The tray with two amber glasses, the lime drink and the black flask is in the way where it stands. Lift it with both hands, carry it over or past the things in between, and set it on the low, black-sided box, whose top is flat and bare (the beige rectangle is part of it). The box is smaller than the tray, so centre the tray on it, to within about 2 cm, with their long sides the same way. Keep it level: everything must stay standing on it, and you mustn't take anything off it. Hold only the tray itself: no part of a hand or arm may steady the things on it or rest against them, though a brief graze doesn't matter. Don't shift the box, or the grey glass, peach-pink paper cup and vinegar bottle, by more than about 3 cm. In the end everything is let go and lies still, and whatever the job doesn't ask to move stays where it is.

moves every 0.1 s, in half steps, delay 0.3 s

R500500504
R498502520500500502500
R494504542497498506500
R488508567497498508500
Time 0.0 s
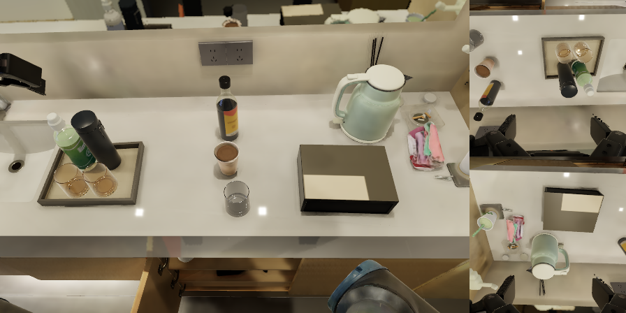C556 R594584334503587549400503502088 L409587340501587549400498504087

R478514590495498510500
R464524613495498512500
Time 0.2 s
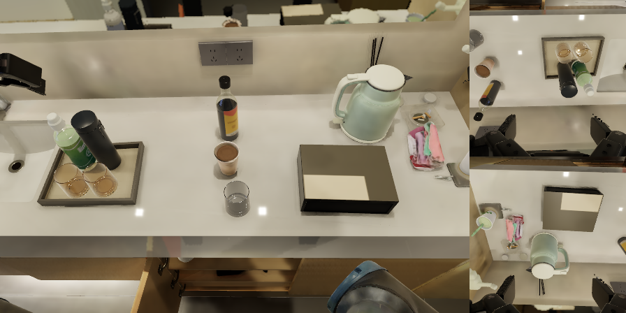C556 R594585336502587549400502502088 L409587340501587549400498504087

R442536633493496513500
R416552651493496513500
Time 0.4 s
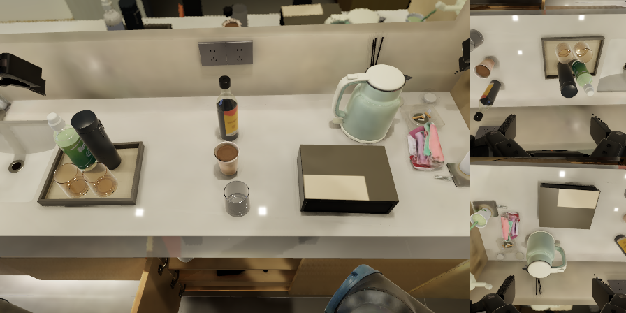C556 R593586342499588548400499501088 L409587340501587549400498504087

R383572662491496513500
R346592667491496513500
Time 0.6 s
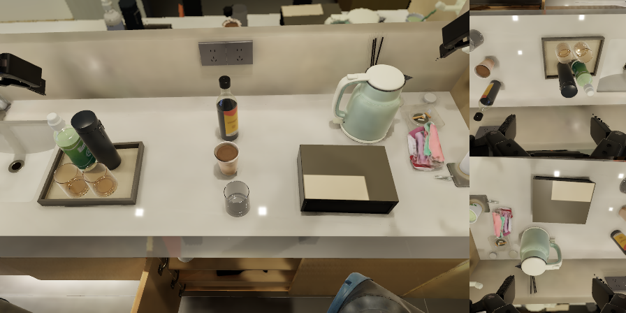C556 R589588353496588547400495500088 L409587340501587549400498504087

R307614661489496511500
R270634646489496511500
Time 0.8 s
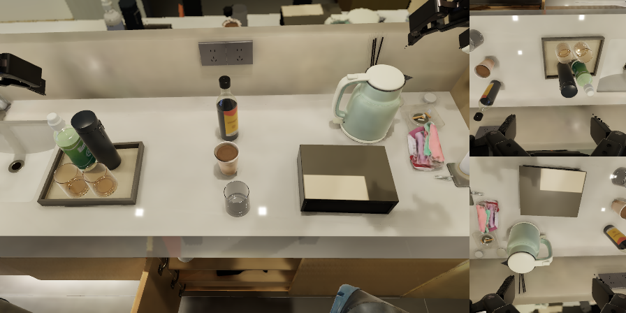C556 R581593367491589544400491499088 L409587340501587549400498504087

R344592586493498507500
R325604566493498507500
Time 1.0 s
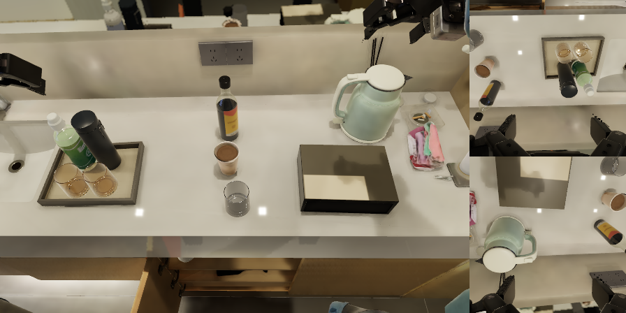C556 R566602383487590541401487498088 L409587340501587549400498504087

R282628556491498505500
R305616546491498505500
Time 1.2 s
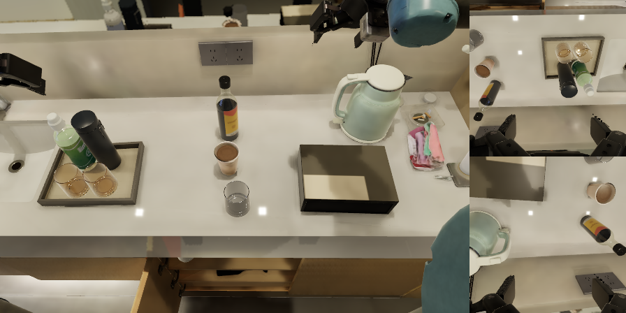C556 R546614395483591538401483497088 L409587340501587549400498504087

R303620520494498503500
R273642495493498505500
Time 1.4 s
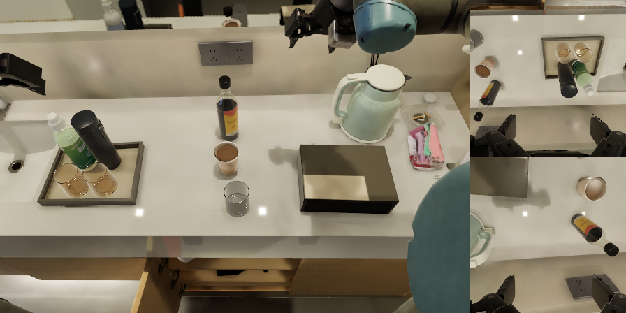C556 R531622400482591536402481497088 L409587340501587549400498504087

R298628492494498503500
R312626469494500503500
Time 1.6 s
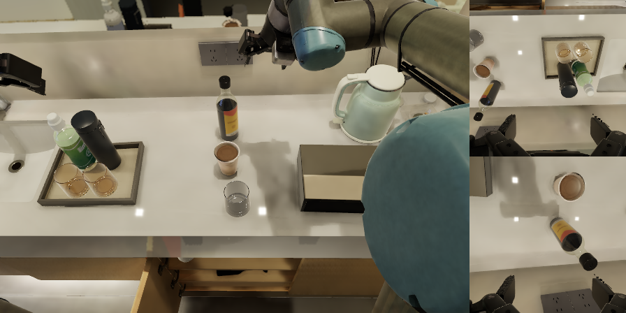C556 R512634404480592534402480497088 L409587340501587549400498504087

R296640447496500504500
R320624447496498504500
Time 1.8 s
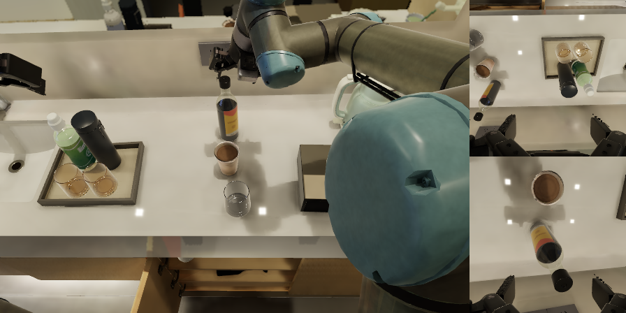C556 R490648404478592531402478497088 L409587340501587549400498504087

R345616438496498502500
R345620422496498502500
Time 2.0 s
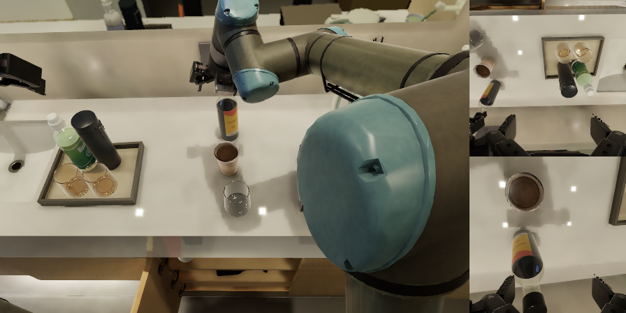C556 R475658401477593530403477497088 L409587340501587549400498504087

R307654390494498503500
R354626400
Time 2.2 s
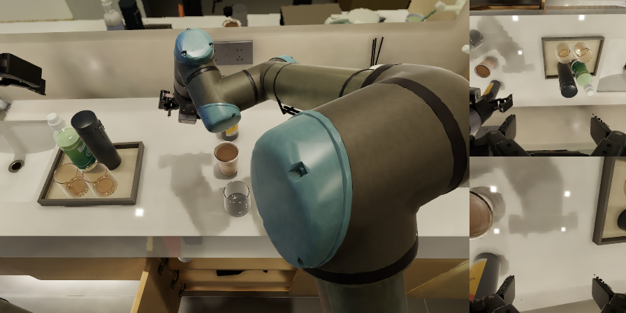C556 R458670396476593528403476497088 L409587340501587549400498504087

R395594420
R438558448
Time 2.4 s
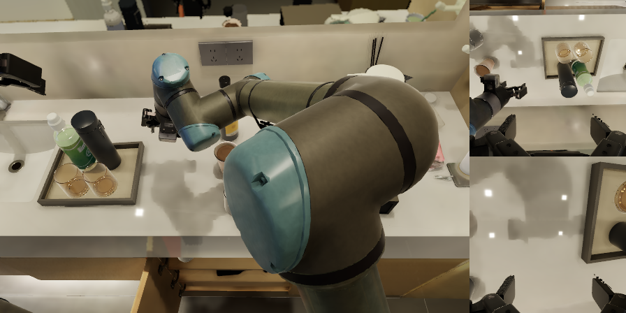C556 R442682387475593527403475497088 L409587340501587549400498504087

R474524478
R494506495
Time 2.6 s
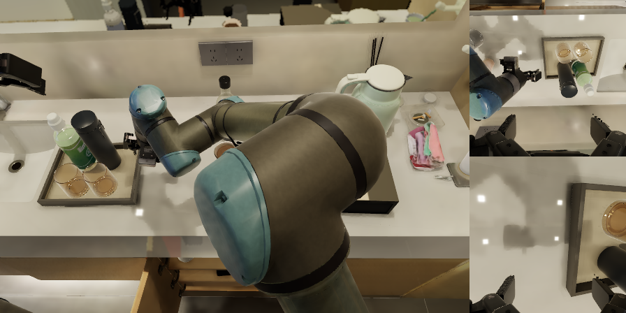C556 R429693378474593525403474497088 L409587340501587549400498504087

hold
hold
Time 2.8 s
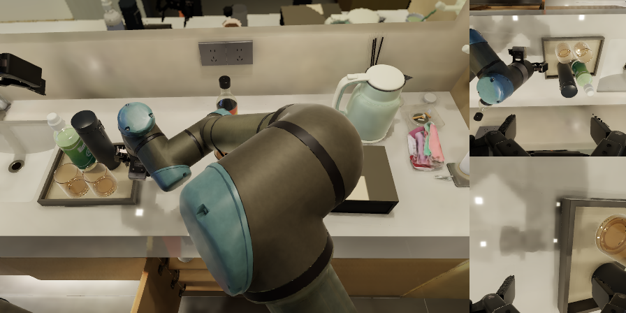C556 R424698374475593525403474497088 L409587340501587549400498504087

hold
L499502506
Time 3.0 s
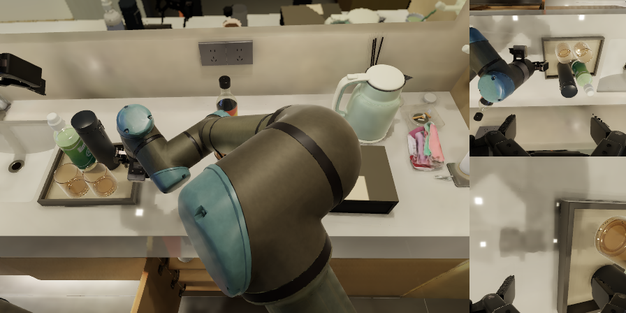C556 R423698374474593525403474497088 L409587340501587549400498504087

L494512520496500502500
L488526541492500501500
L476542564488500501500
L462560583486502501500
L443580597482502498500
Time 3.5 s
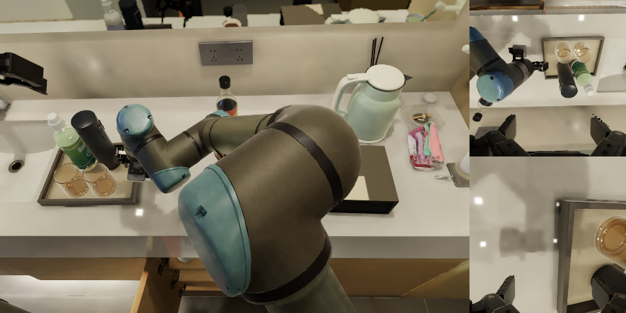C556 R423698374474593525403474497088 L408588342500588548400498504087

L424602604480502496500
L400622605481500492500
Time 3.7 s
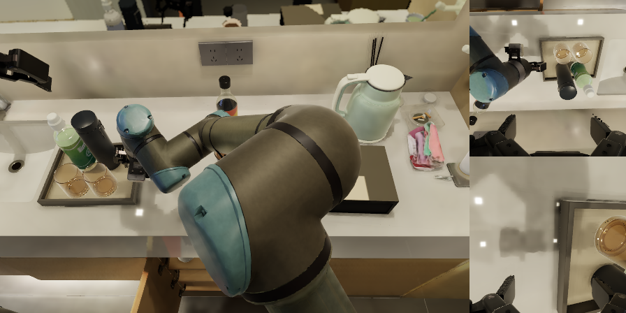C556 R423698374474593525403474497088 L406593348500590544400498505087

L376644599481502490500
L355660587483500488500
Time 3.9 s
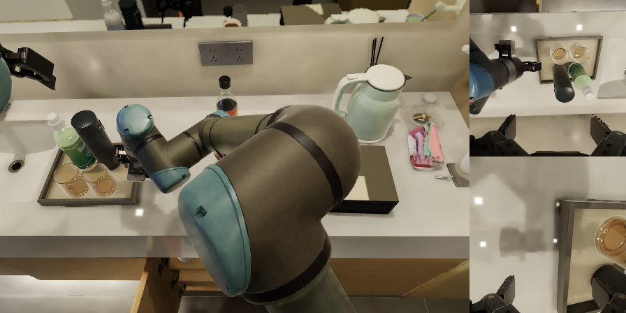C556 R423698374474593525403474497088 L401601357501592539400499505087

L341676568485500485500
L331688545490500483500
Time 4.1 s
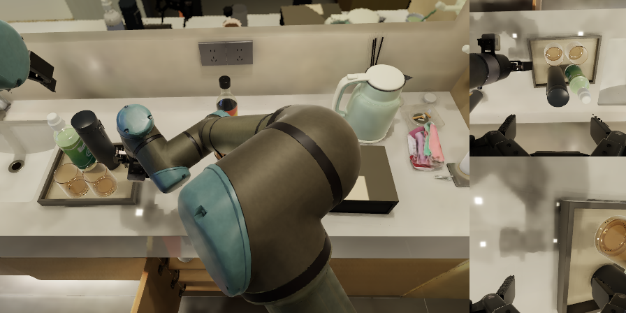C556 R423698374474593525403474497088 L391612367503594533400502506087

L329692521494500481500
L335688499496498482500
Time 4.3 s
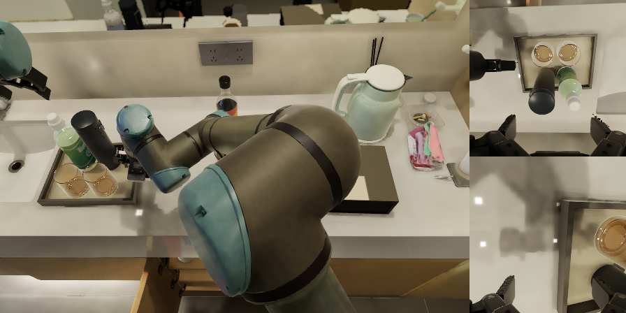C556 R423698374474593525403474497088 L378628374507596528400506506087

L351676480498496482500
L370660468499498484500
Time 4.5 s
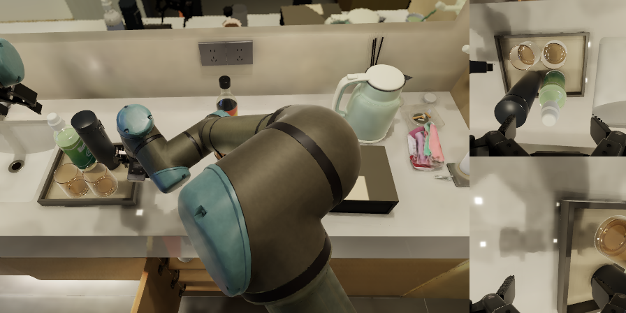C556 R423698374474593525403474497088 L362645378513596524401512505087

L397634462503498488500
L425602467503498492500
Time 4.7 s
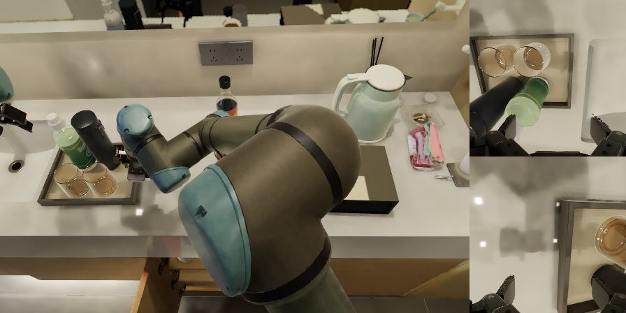C556 R423698374474593525403474497088 L347662378519595523402518504087

L454562478503498494500
L479526490
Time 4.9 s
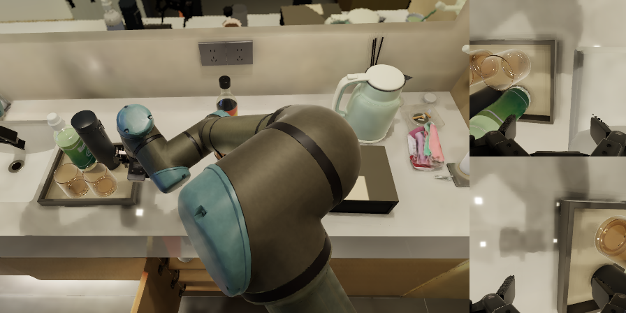C556 R423698374474593525403474497088 L336677374523594524403523504087

L492506497
L498500500
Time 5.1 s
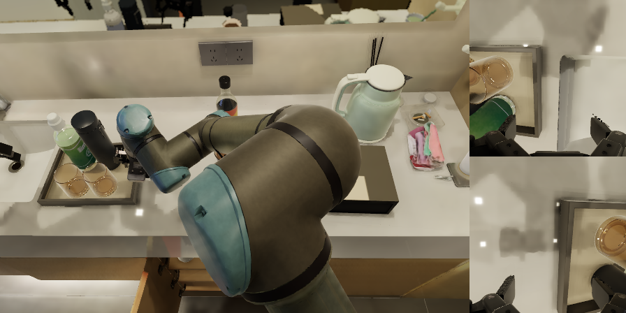C556 R423698374474593525403474497088 L330685371525594525403525503087

hold
hold
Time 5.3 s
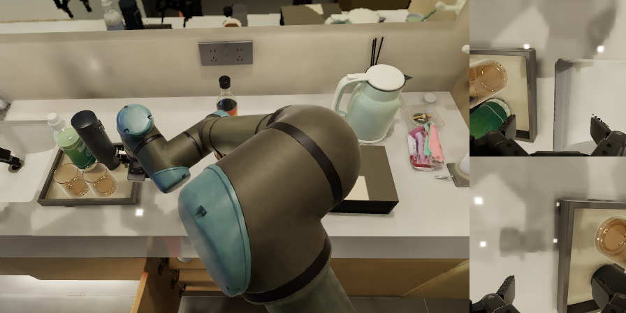C556 R423698374474593525403474497088 L328687371526593525404526503087

R495502506498500500460 L507506507500500500460
R491506511498500500460 L515514513500500500460
R487508515498500500460 L522520518500500500460
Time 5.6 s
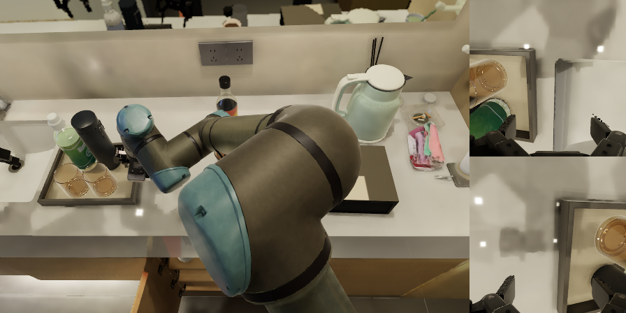C556 R423698374474593525403474497088 L328687371526593525404526503087

R487508513500500500471 L523522516500500500471
R487506513500500500486 L523520514500500500487
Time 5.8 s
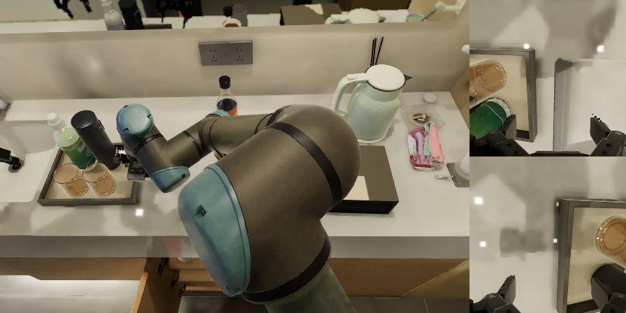C556 R423698374475593525403474497078 L329688371526593525404526503078

R489506511500500500495 L525520514498500500493
R487506513 L525520516
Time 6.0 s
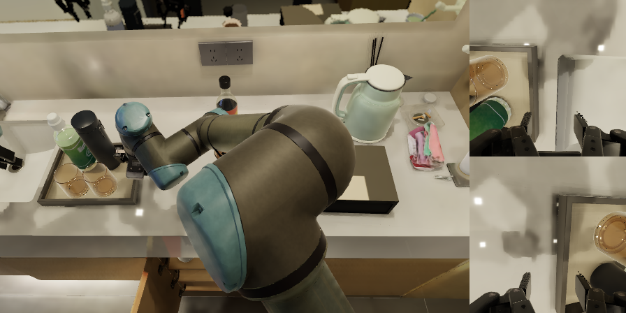C556 R422699376475593525403474497050 L331689373526593525404526503049

R487508511 L523520516
R487510511 L521522514
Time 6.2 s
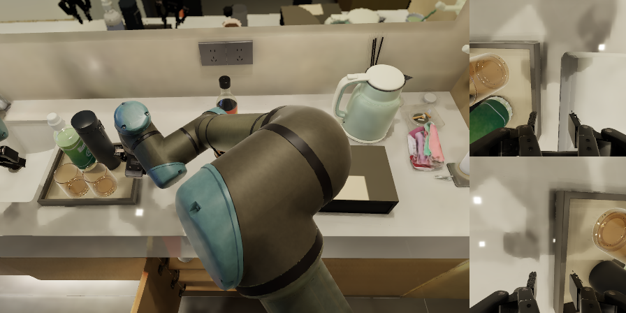C556 R421700377474593525403474497041 L332691374526593525404526503040

R489512509 L521524514
R489512511 L523524514
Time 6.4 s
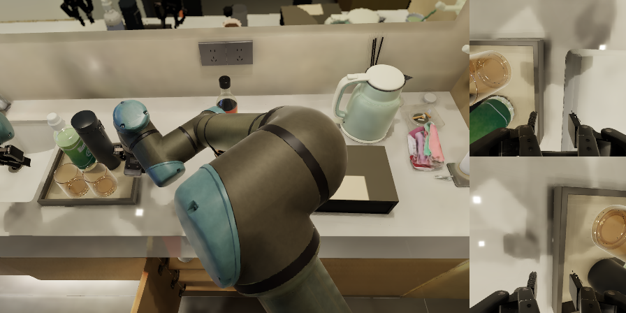C556 R420700379474593525403474497041 L335693376526593525404526503040

R489514509 L523524514
R489514509 L523524514
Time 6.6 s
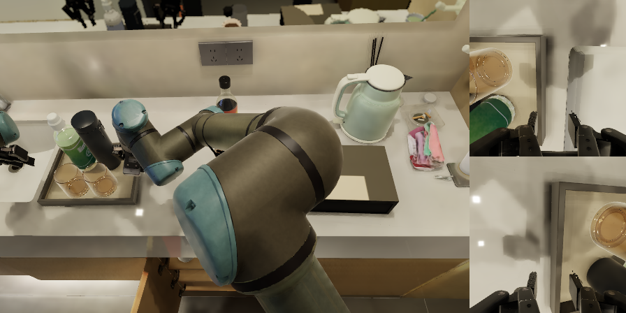C556 R418701380474593525403474497041 L336694377526593525404526503040

R491514509 L521524514
R491514507 L519524514
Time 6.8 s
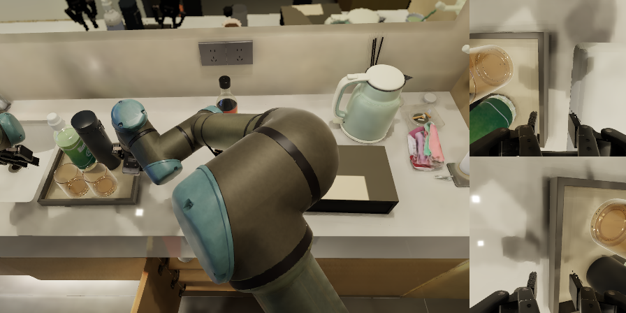C556 R417702381474593525403474497041 L338696379526593525404526503040

R493516505 L515528511
R493518505 L515530509
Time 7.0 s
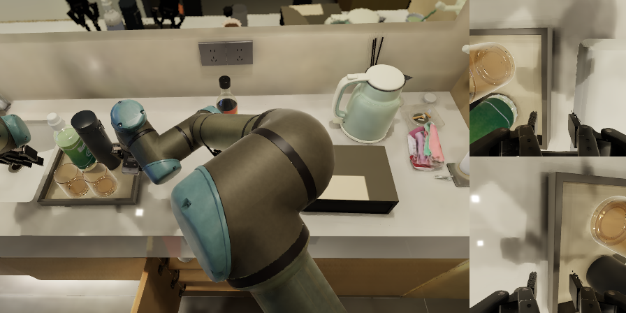C556 R417703382474593525403474497041 L340699380526593525404526503040

R491518505 L515530509
R491518505 L515528509
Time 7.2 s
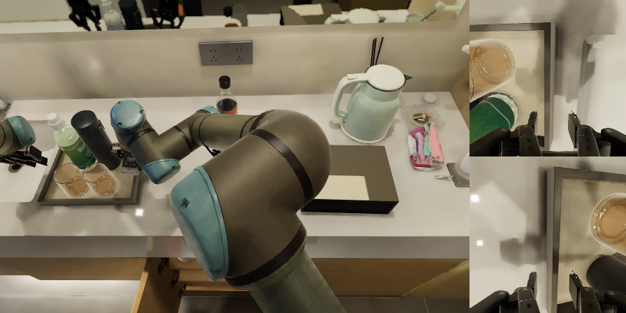C556 R416704383474593525403474497041 L341701381526593525404526503040

R493516505 L513528509
R496512504 L509520507
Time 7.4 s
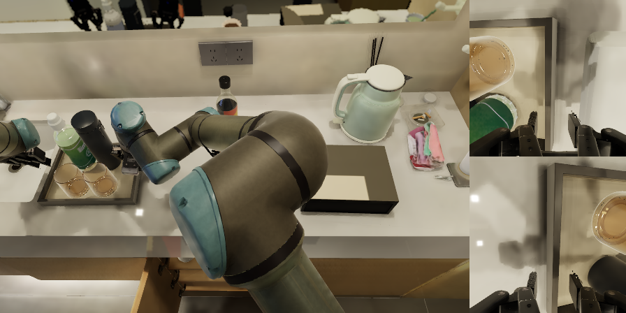C556 R415706383474593525403474497041 L343703382526593525404526503040

R496510502 L508518505
R496510502 L508518505
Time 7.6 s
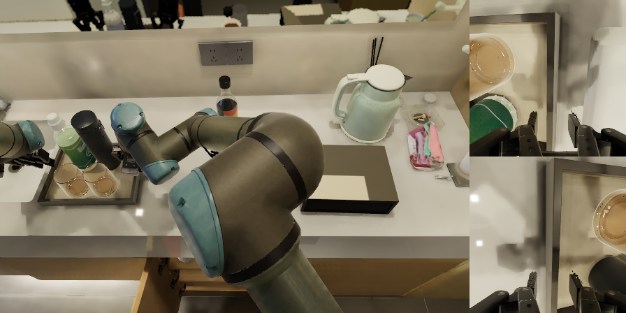C556 R415708384474593525403474497041 L344706383526593525404526503040

R496512502 L507520507
R496510502 L508518505
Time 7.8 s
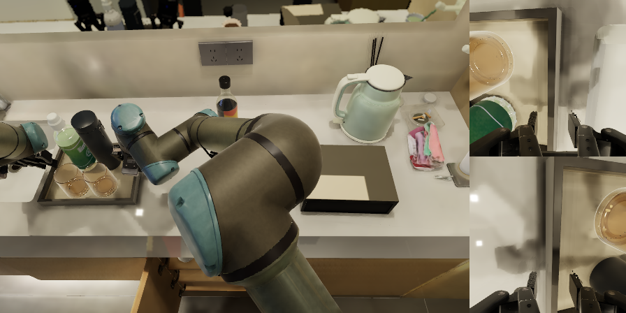C556 R414709384475593525403474497041 L344707384526593525404526503040

R496510502500500500492 L506514505500500500492
R496512502500500500492 L506514505500500500492
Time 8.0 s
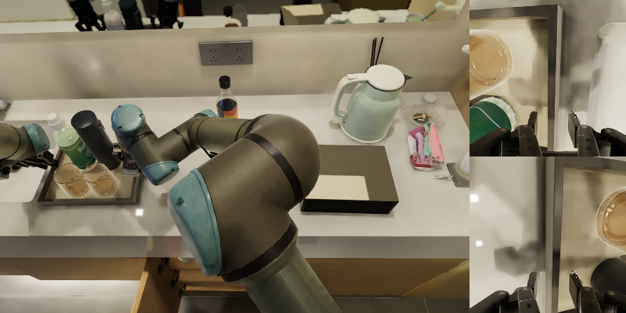C556 R414710385475593525403474497041 L345709384526593525404526503040

R496508500500500500461 L504510502500500500461
R498504500500500500468 L502504502500500500468
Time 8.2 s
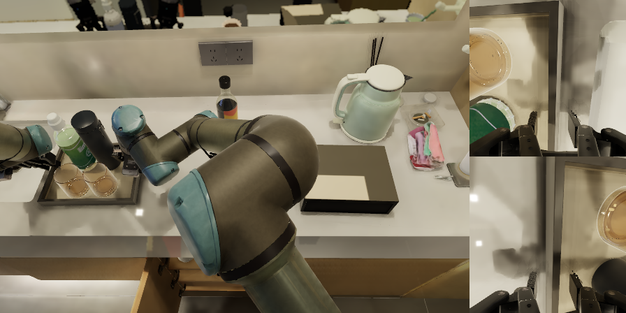C556 R414711385475593525403474497040 L345710384526593525404526503039

R498500500500500500470 L502500502500500500469
R498500500500500500486 L502500500500500500486
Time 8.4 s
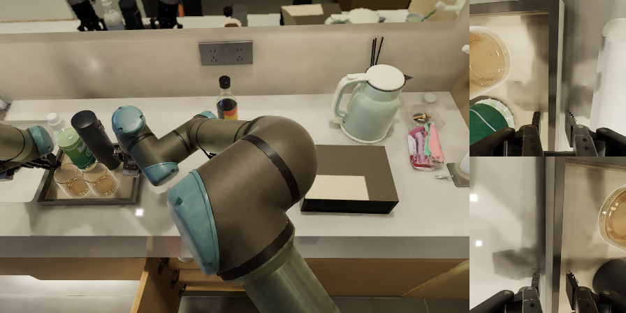C556 R414712385475593525403474497032 L346712385526593525404526503031

R498500498500500500487 L502500500500500500486
R500500498500500500487 L502500500500500500486
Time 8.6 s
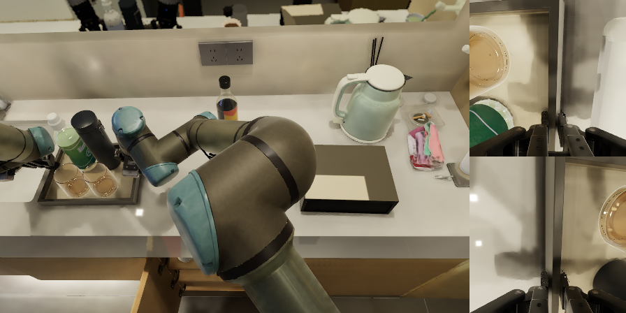C556 R413712385475593525403474497014 L346712385526593525404526503013

R500500498500500500487
hold
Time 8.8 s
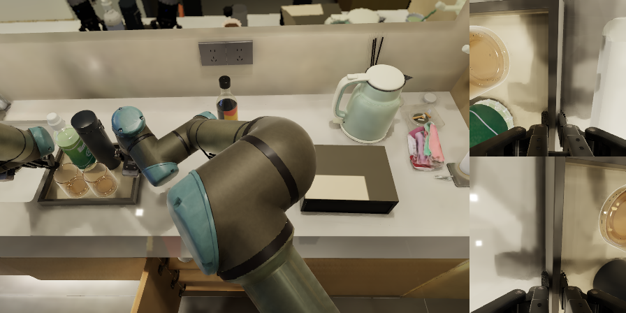C556 R413712385475593525403475497014 L346712385526593525403526503013

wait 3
R500494498 L502496500
R500490498 L502490500
R498480498 L502480500
R498472500 L500472502
R498466500 L500470502
R498466500 L500472502
